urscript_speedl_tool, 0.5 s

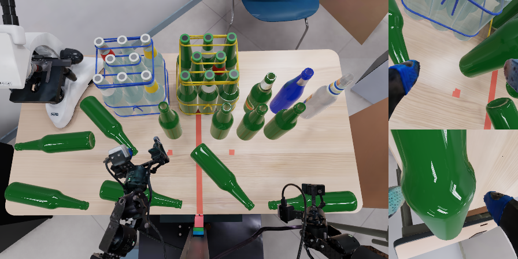R 360 837 -31, 40 86 31, -6 -31 95, 92. L -167 726 137, -3 53 85, 88 -39 28, 91. Camera 873, -2 97 25, 100 2 0

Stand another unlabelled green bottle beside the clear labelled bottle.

speedl(in_tool([0.000, 0.000, 0.000, 0.00, 0.00, 0.00]), a=5) # right
rq_move(0) # right
speedl(in_tool([0.057, -0.103, 0.010, 0.30, 0.06, -0.35]), a=5) # left
rq_move(0) # left
